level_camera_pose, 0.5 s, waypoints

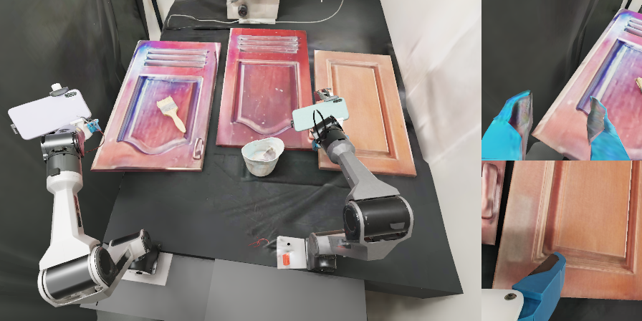R 303 798 502, 37 82 44, 91 -41 0, 85. L -483 675 494, -37 64 68, 88 -1 48, 58. Camera 883, -1 88 48, 100 1 0
R576700375537582544591459500085 L379669374463564568588499548058

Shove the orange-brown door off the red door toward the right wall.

R576709370538582544591458499085
